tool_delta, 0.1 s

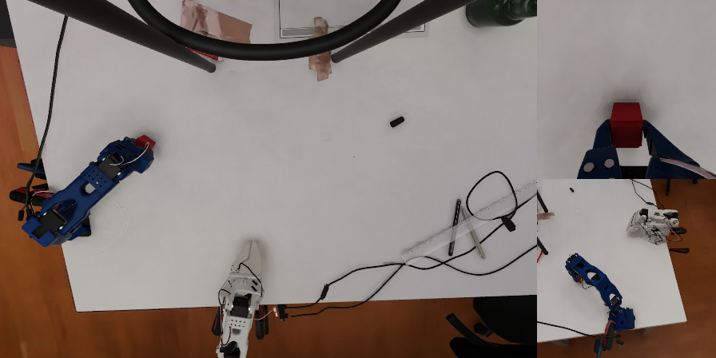R -273 722 -129, 1 100 1, 81 0 -58, 30. Camera 751, 0 96 -27, 100 0 0

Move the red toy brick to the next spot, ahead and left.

R499499503500500500515
